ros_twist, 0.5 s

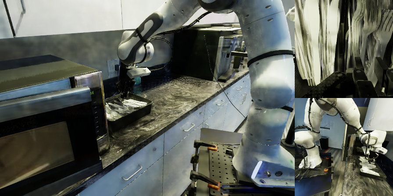R 622 -234 115, 16 2 -99, 43 90 9, 21. Camera 233 617 509, 26 -88 -40, -96 -28 -1

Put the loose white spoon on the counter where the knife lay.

twist: {linear: {x: 0.057, y: 0.125, z: 0.005}, angular: {x: 0.12, y: -0.04, z: 0.00}}
gripper: {position: 0.022}
